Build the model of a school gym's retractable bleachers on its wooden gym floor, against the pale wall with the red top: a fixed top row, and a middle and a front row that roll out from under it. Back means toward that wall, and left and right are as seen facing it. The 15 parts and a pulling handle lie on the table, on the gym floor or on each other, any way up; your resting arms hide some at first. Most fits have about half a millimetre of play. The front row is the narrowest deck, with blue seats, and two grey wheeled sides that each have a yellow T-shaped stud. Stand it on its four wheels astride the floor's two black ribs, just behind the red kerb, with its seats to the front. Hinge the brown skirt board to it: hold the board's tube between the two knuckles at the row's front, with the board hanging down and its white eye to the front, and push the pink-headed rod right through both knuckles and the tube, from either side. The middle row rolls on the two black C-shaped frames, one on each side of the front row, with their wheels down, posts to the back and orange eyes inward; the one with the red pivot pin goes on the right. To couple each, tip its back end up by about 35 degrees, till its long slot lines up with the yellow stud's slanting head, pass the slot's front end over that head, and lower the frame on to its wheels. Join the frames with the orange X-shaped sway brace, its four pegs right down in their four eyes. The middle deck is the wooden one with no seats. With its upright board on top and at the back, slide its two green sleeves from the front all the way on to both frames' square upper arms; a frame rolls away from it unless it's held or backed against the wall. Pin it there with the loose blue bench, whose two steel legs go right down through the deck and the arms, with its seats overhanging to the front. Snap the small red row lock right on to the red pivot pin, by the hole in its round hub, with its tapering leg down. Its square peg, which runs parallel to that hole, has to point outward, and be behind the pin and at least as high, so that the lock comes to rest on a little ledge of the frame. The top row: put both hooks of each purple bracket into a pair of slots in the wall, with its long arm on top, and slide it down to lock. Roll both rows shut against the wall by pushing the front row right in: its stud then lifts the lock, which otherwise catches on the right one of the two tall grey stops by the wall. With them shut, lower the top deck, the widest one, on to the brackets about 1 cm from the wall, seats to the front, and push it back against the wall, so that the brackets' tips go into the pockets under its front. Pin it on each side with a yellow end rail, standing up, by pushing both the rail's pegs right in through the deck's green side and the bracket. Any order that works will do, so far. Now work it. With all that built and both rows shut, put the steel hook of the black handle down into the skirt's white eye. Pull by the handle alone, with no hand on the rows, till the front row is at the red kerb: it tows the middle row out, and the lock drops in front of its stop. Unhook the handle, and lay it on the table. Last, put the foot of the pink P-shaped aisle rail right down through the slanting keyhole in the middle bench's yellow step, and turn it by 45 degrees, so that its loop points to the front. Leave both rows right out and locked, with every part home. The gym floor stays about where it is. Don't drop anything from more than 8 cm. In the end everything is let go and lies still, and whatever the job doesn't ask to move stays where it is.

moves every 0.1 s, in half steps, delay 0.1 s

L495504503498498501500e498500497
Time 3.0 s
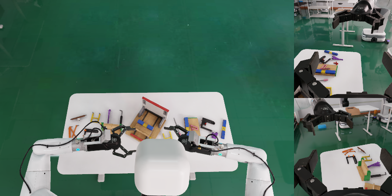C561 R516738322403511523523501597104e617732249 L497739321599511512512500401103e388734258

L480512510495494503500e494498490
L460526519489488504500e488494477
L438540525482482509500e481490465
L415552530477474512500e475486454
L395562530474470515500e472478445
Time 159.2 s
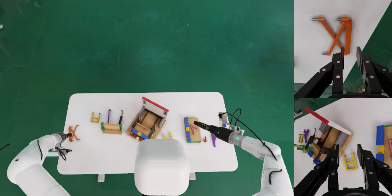C561 R578789362444560557578561512032e624710255 L370837360490590542402499478024e391701282

L501554509
L501550497
L500536500
L501526502
L500520500
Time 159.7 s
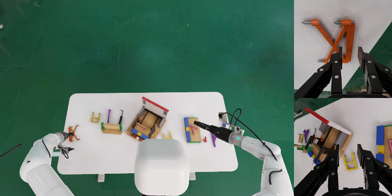C561 R578789362444560557578561512032e624710255 L370847363490591541402499478028e395712284

L501516502
L502512499
L502508499
L500504500499500498472
L502504496499500498472
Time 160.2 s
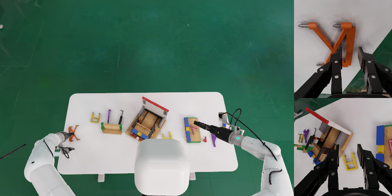C561 R578789362444560557578561512032e624710255 L369848364490591541402499478017e396715284

L504504495500500500483
L504504495498500501489
L504502495497500499489
L504504495499502498489
L502492496
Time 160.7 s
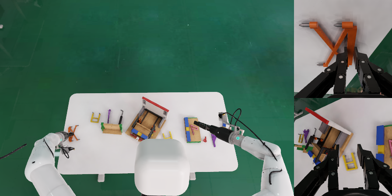C561 R578789362444560557578561512032e624710255 L370848364491591541402499479012e396714284

L497478495
L496460500
L493442511
L492456514
L491476517
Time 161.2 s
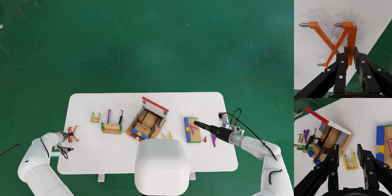C561 R578789362444560557578561512032e624710255 L370841362491591540402500479012e393708284

L493492509
L496496505
L498496504
L498496504
L498496504
L497498502
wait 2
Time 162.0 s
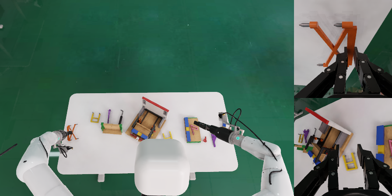C561 R578789362444560557578561512032e624710255 L369840363491591541402500479012e392706283

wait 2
R491502493502492499500 L507486496500494493490
R483506487505484497500 L513470490502490487490
R463512478507478496496 L523452488503492482490
R450518467506474494500 L533442485503494477490
R447524457504474495490 L544446488504504479490
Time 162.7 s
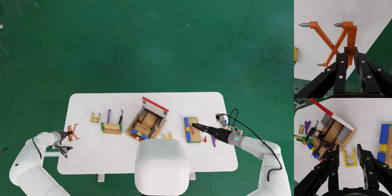C561 R573792357438560551578557527029e622712257 L375833360500591541404512474012e389702279

R448522459507476496491 L553456492505514485490
R450524460506476494491 L559466490504522488490
R450524460504476495495 L563468493505528492490
R449524458506474494500 L562472491504528495490
R448526456506474494500 L567474488504530495490
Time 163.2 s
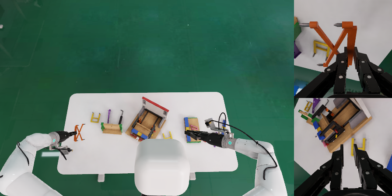C561 R560797347431561540572550547018e621715259 L391825357517589542402521496012e383699272

R461520465504478495500 L567474491507532496490e488506479
R472512477504480495500 L566478489508534498490e489508481
R488504491503488498500 L564486483507536500490
R493498500 L567486483507536500490
L570482488509536499490
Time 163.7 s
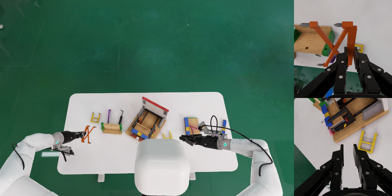C561 R555800342428562533567547558018e619716262 L409819355532586540407521529012e382699269

L570484488510536501490
L572484487510536501490
L571484490511538503490
L569486491513538502490
L571488490513538502490
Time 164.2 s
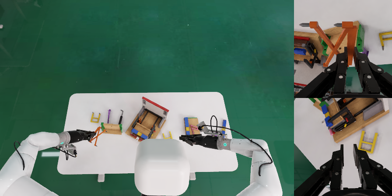C561 R555800342428562533567547558018e619716262 L428814353544582536424513564012e382700269

L570490488513536502490
L571490490514536503490
L568490490514536503490
L569490491515538502490e510518513
L569490491515536502490e510520513
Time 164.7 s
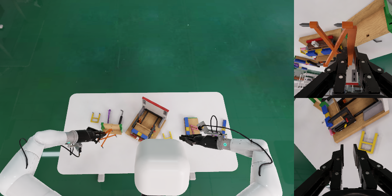C561 R555800342428562533567547558018e619716262 L443810352553579532446502584011e384701272

L568498485515536502490
L567496488515536502490
L569494491515536502490
L570494493520536502490
L569494494520534502490
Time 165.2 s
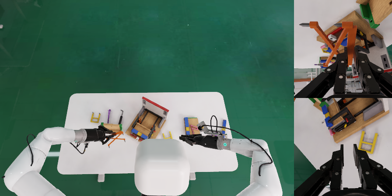C561 R555800342428562533567547558018e619716262 L459808350560575526476485596011e387705276

L566496493520534502490
L568494497520534502490
L569496494519534500490
L570496493522534501490
L571496495522532501490
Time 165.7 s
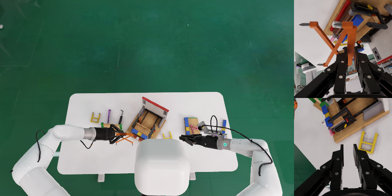C561 R555800342428562533567547558018e619716262 L475807349566572521506466594011e391708281

L571496495523532500490
L571496497525532499490e525530518
L569500498523532500490
L571504495523530500490
L574502495525530499490
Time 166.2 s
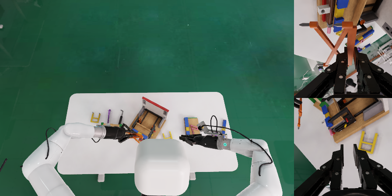C561 R555800342428562533567547558018e619716262 L492805349571568518532446578011e397714285

L577500496527530498490
L576500499527528498490
L576502499527528498490
L577502501527526498490
L580502501527524498490
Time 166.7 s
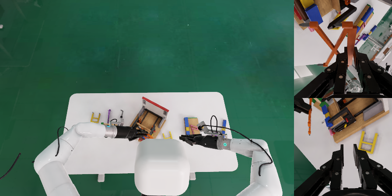C561 R555800342428562533567547558018e619716262 L510805350576563516548429551011e404721289

L580502501528524497490
L580502501527522495490e542544508
L579504499525520495490e544544507
L581506496523516496490
L575504497519512496490
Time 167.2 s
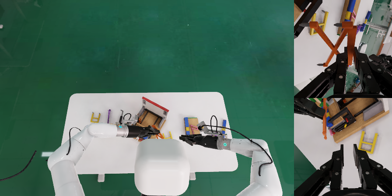C561 R555800342428562533567547558018e619716262 L528805352581557517553418522011e413728292

L552500497511508496490
L542502500
L540504504502500496490
L540502501
L532504499501500497490
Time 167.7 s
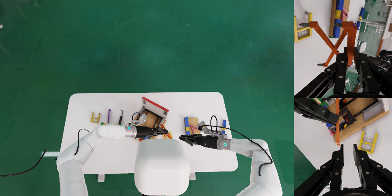C561 R555800342428562533567547558018e619716263 L539806352583553517551415515012e420732293

L524500502
L521500499
L519500500502500499490
L519498500e511514496
L520500498501500497490
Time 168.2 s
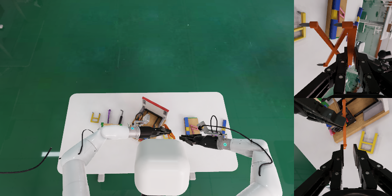C561 R555800342428562533567547558018e619716263 L544806353584552518550415515012e423734294

L520500495
L516504495
L509500499
hold
hold
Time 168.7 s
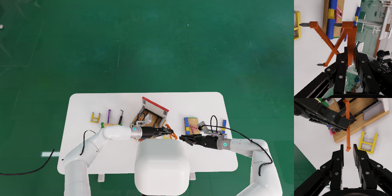C561 R554800342428562533567547558018e618717263 L546806352584551518549414515011e425736293

hold
R488512507
R480522514498500501500
R476524514
R476520507
R481518504
R488516503
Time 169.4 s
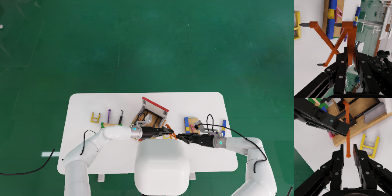C561 R550804345428561533566547558018e616719266 L546806352584551518549414515012e425736293

R488514503
R488514500
R493510500
R495510499
R493510500
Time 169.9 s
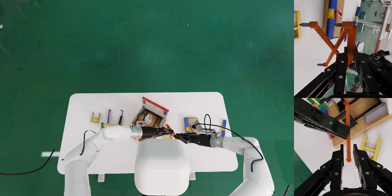C561 R548806346428561533566547558018e614720267 L546806352584551518549414515012e425736293

R495510499
R496508498
R500506496497500499483
R501506497497500499483
R502504499500500500492
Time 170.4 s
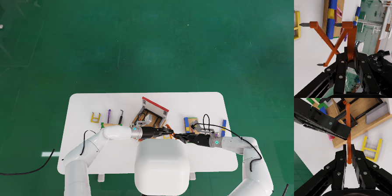C561 R547807346428561532566548558006e614721267 L546806352584551518549414515012e425736293

R499502498500500500495
R501502497500500500495
R501502497500500500495
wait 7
L499498503502500499514
L498498501502500499510
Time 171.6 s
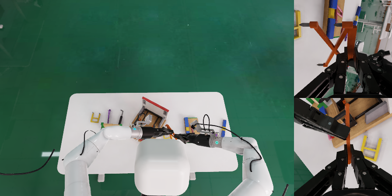C561 R547807346428561532566547558006e614721267 L546806352584551518549414514013e425736293

L497498499500500500507
L496504498
L484496496
L472486491
L453476488
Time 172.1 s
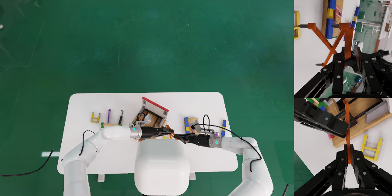C561 R547807346428561532566548558006e614721267 L544804352584551518549414515020e421735292

L442470488
R504484502 L428482501502496508500
R508468502 L423494511504492514500
R500450512 L422494518507492512500
R492442519502498496495 L422490521506494510500
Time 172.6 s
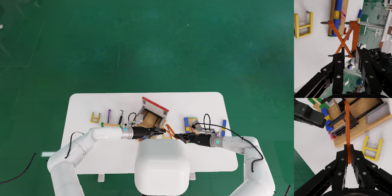C561 R546801346428562531566548557006e615717268 L527798352580555523553417516020e408727289

R474450534507492489495 L421496517504494511500
R460462547513486483495 L424496513504494511500
R446474553515482482495 L424494513503494510500
R441482554515482482495 L423494516505494509500e464486475
R438492553514482480495 L425494515503496510500e469486475
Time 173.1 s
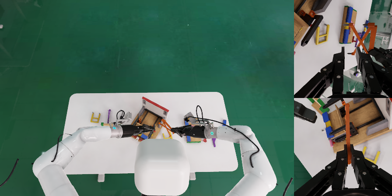C561 R539797355434569529566534567006e611711275 L511796356575560528558420516020e399721285

R438498553514480480495 L425498510502496511500
R438502553514480480495 L426496512503496510500
R438506553514482480495 L425492515505494509500
R439510550514482480495 L426492512502494508500
R440514548512482481495 L424494513502496508500
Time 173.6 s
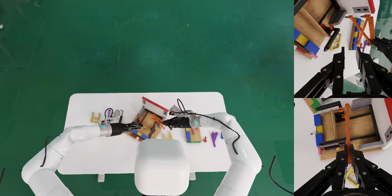C561 R527800367444578528559514579006e598707289 L494794358569564533563424517020e393717280

R442522544510482482495 L425494515502496508500
R441528542511482484495 L424494513502494508500
R444540531509486488495 L426492512502494508500
R448548522505490492495 L424492513503494510500
R459554506501494495495 L427492514503496510500
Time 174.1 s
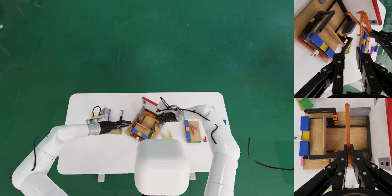C561 R518809377452583528550500587006e581708298 L476792362563568537567428518020e388712275

R460552496 L427492514503496510500
R475542494 L427492514502494508500
R487536494 L426492512502496508500
R491518496 L426494512502494508500
R492504498 L427492511502494508500
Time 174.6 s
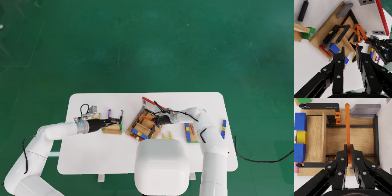C561 R513818376452584527549499587006e574713299 L458790365557571541570432520020e384709272

R494498501 L425494510502496511500
R497498502 L430494512502494511500
R497498502 L456494508501496506500
R497498502 L464498503501498506500
L464500503501498506500
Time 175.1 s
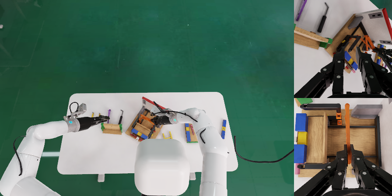C561 R512818376452583527549500587006e574714299 L445788368551574544574436522020e383706269

L464500503501498506500
L468502501
L474502499502498503500
L481500500502498503500
L481502500500498504500
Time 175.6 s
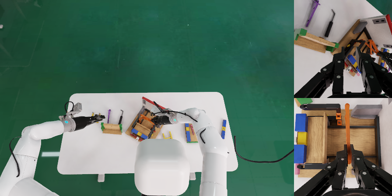C561 R512818376452583527549499587006e574714299 L439787369548574547575438522020e382705268

L482502501500498504500
L483502499501498506500
L483502499501498506500
L488500500
L493502500
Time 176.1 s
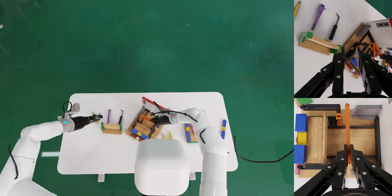C561 R512818376452583527549500587006e574714299 L435787370544576548577440523020e381704267

L496504498
L498504497
L498504497
L496504498
L497502499
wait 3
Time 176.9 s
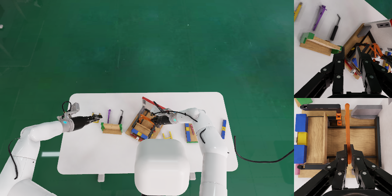C561 R512818376452583527549500587006e574714299 L435787370544576548577441523020e381704267

hold
R501506497
R500510493
R503510493
R509512495
R508514493500502500495
R504512488
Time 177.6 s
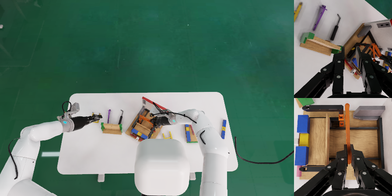C561 R510819375451583528549500587006e575715299 L435787370544576548577441523020e381704267

R506510487
R508506493
R508506493
R506506490
R505506492
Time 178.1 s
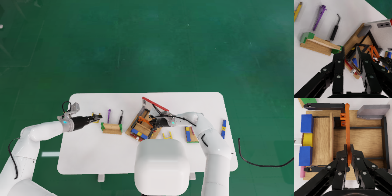C561 R509820372451583528550500587006e578715297 L435787370544576548577441523020e381704267

R508508498
R509510499
R508512498
R506512499
R504512500
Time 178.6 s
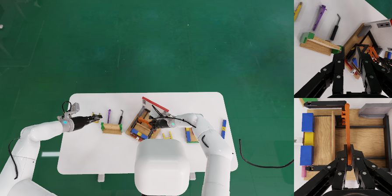C561 R509821372451583528550500587006e579716297 L435787370544576548577441523020e381704267

R505512501
R503514498
R502518496
R502516499
R501516497
